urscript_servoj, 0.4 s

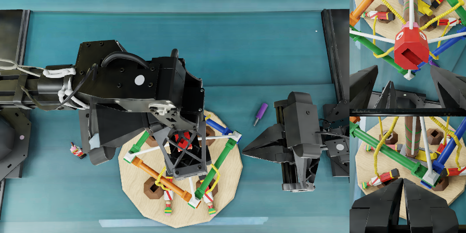R joints 18 -29 45 -24 29 36, -64 -128 216, -1 74 -67, 100 -2 -4, 0. L joints -6 22 -40 0 102 161, -53 -6 292, -1 -10 -99, 98 20 -3, 59. Camera -160 12 775, 28 -1 -96, 0 -100 1
servoj([0.3198, -0.5131, 0.7918, -0.4191, 0.5124, 0.6232]) # right
rq_move(255) # right
servoj([-0.1091, 0.3818, -0.6954, -0.0077, 1.7794, 2.8054]) # left
rq_move(39) # left

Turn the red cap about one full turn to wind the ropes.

servoj([0.1694, -0.4085, 0.8167, -0.1015, 0.3401, 0.1476]) # right
rq_move(36) # left
